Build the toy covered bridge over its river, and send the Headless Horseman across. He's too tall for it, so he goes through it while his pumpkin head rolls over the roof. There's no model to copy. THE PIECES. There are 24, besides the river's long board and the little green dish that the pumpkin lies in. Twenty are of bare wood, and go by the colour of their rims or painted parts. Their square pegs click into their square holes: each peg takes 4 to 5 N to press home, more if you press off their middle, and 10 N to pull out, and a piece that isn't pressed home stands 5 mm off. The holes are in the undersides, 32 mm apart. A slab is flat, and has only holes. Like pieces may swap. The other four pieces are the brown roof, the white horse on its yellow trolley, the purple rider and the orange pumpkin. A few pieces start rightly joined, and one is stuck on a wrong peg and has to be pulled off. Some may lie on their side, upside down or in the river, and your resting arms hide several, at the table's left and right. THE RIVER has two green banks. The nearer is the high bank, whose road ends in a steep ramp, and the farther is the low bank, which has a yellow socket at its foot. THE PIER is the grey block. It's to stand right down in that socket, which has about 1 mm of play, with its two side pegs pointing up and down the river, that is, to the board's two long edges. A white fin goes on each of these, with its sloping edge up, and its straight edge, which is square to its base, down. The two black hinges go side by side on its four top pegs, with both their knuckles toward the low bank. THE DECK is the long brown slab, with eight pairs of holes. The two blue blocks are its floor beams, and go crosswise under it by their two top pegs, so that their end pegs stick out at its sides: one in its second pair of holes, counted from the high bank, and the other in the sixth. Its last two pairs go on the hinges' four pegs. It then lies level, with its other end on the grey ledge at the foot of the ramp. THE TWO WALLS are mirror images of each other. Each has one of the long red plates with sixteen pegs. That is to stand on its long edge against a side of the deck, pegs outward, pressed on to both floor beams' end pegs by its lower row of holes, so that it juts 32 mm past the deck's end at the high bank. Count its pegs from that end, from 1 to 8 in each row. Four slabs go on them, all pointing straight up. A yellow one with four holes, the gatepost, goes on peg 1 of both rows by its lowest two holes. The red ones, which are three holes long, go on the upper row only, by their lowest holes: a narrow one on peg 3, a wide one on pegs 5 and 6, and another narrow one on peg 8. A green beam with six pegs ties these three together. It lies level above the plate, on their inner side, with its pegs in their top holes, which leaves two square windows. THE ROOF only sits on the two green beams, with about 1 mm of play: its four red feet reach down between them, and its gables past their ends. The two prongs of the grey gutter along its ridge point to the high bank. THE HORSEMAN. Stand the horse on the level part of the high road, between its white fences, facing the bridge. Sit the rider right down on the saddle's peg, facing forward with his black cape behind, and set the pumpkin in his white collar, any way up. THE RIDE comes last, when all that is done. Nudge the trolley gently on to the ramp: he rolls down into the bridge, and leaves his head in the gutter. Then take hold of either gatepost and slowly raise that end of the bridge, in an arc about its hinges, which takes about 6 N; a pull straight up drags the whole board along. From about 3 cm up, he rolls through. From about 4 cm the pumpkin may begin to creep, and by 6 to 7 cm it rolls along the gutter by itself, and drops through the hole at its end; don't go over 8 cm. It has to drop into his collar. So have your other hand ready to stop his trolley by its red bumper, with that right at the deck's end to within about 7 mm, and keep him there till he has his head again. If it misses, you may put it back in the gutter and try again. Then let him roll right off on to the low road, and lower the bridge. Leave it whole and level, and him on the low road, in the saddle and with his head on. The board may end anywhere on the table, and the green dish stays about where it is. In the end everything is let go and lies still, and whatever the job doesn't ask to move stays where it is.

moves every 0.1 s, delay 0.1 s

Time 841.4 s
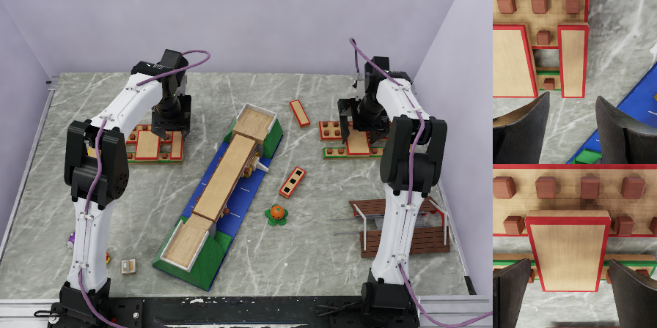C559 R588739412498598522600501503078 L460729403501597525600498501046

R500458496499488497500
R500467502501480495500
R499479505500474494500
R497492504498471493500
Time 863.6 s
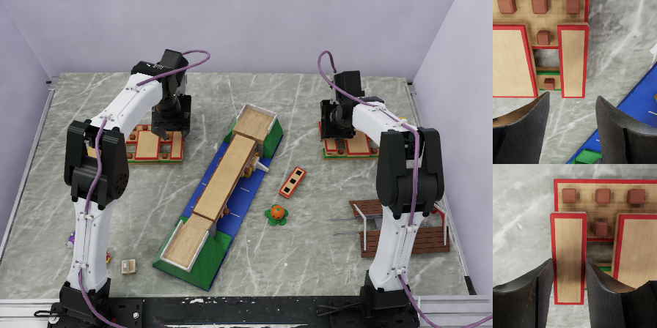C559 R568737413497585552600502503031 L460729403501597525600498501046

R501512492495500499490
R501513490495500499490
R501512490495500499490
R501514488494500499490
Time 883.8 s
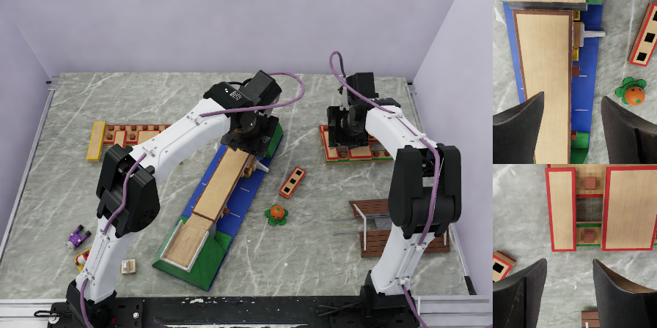C559 R573726398497589546600501503046 L512714382519590538591499459057

R515480466497503499500 L537506491508506495500
R516485462495503499500 L537512492507506495500
R518486456493503499500 L539520491507506495500
R516487464494502500500 L534515493506505496500
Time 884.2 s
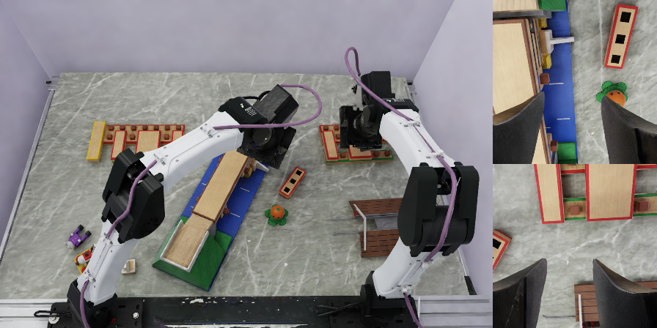C559 R578718389499589545600501499046 L522717378525588540588498452057

R516484466495502500500 L534522493506505496500
R515486465495501500500 L531529495505505497500
R515487463495501500500 L528537494504505499500
R513488466495501500500 L525537494503504500500
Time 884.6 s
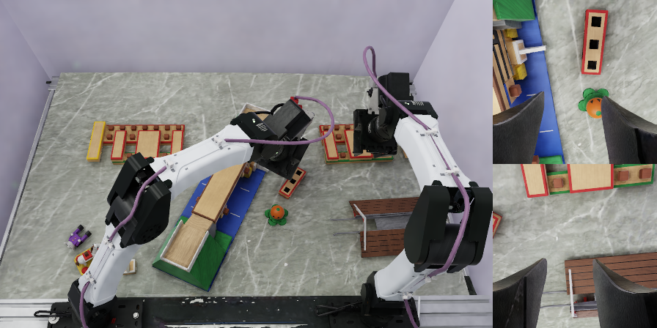C559 R584712382501590544600501495046 L530722375530586542585496447057

R510490472497501500500 L520533495502503500500
R508494478497501500500 L514528497502502500500
R506496483 L509525499502501501500
R506497486 L507524499
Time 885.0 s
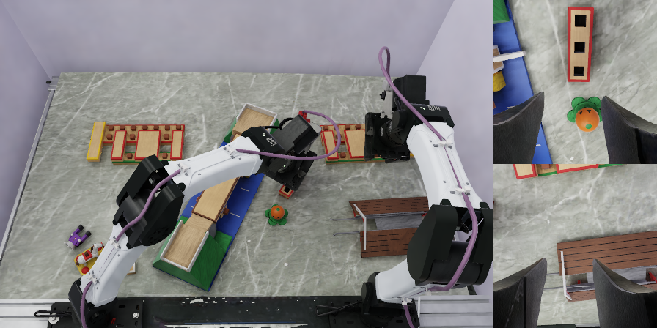C559 R587707376502590544600501493046 L534728373531586541583496444057

R504498488498500500500 L507523499501501502500
R504497490 L506523497
R503495491500500500500 L506522497
R504495492 L505521497500502502500
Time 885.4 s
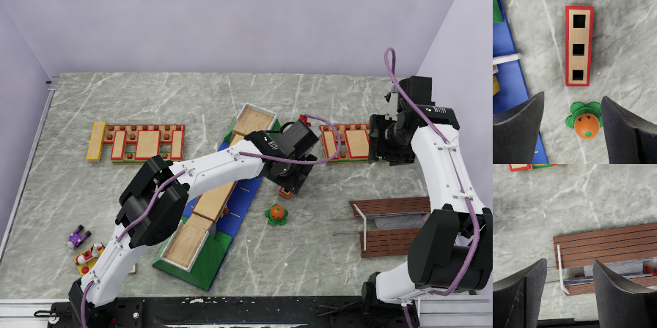C559 R589707374503590543600501492046 L534732373531586541583497444057

R504495492501500500500 L505520497
R502497494 L505518497
R501498495 L504516497
R500500496 L504514497
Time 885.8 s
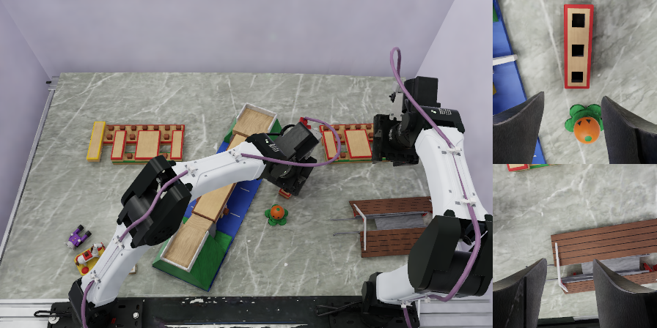C559 R590705373503590544600501491046 L535733373530586541583497444057

R500502496 L504514497
R500502496 L504513497
R500502496 L504513497
R500502496 L503512497
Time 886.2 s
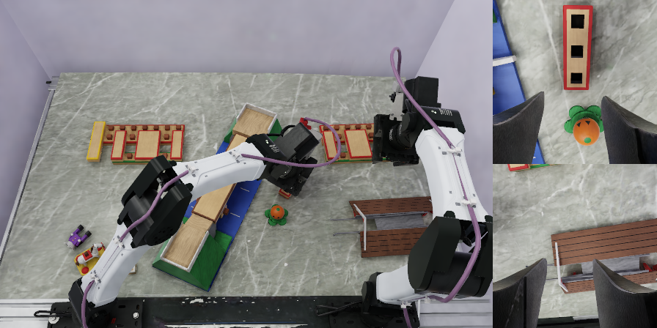C559 R590705373503590544600501491046 L535735372531586541583497444057

R500502497 L501509498
R499502498 L500503500
R499501499 L500498502
L500497503
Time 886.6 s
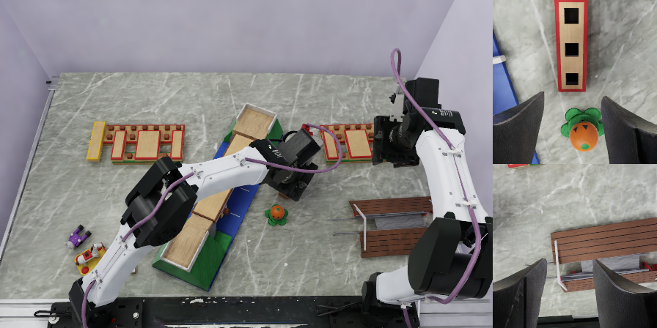C559 R590705372503590544600501492046 L536737371530587540582498443057

L500497502
L500498501
L500498501
L500498501
L500498501
L500498501
L500498501
L500498501
L500498501
L500498501
L500498501
L500498501
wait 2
L501504503
L501509505500499500500
L501512507
L502513506
L502514505
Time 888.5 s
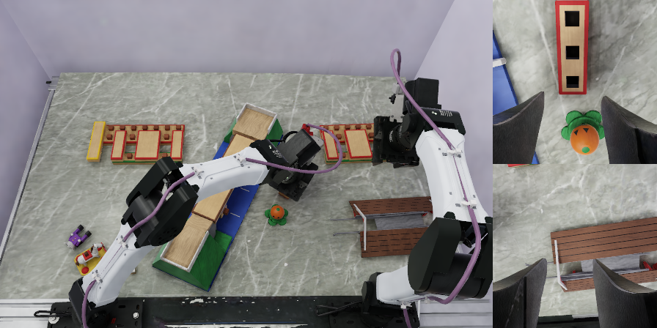C559 R590705372503590544600501492046 L536739372529587540582499443057

L503512505
L503511506
L503513506
L502514506500499500500
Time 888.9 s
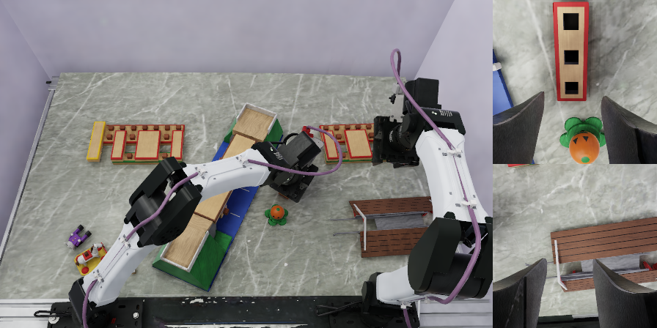C559 R590705372503590544600501492046 L537741372530586540582499443057

L501512505
L501509505
L501505505
L501504505
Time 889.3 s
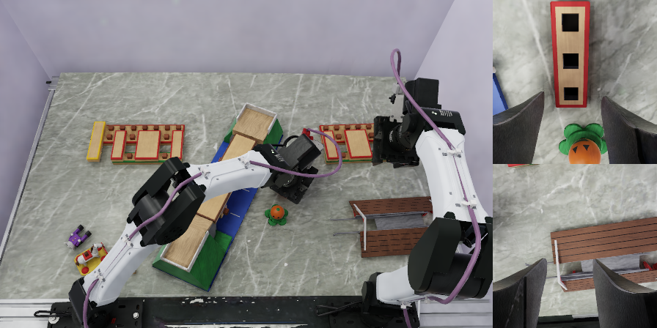C559 R590705372503590544600501492046 L537744373529587540582499443057

L500504505
L500504505
L500504504
L500502503
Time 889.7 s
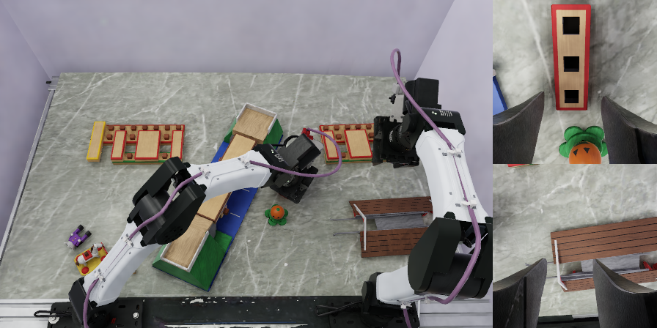C559 R590705372503590544600501492046 L537745373529587540582499443057

hold
L502498500
L502498500
hold
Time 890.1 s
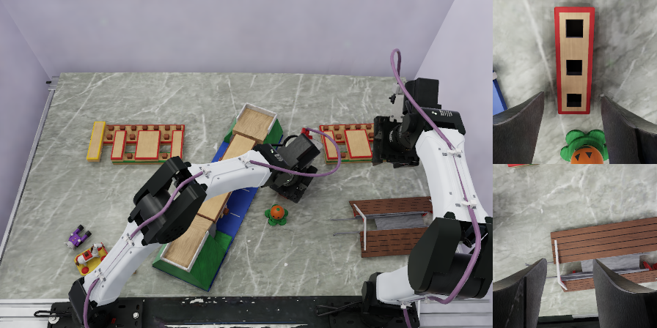C559 R590705372503590544600501492046 L537745374529586541582499443057

hold
hold
hold
L500500499500500500460
L500500499500500500460
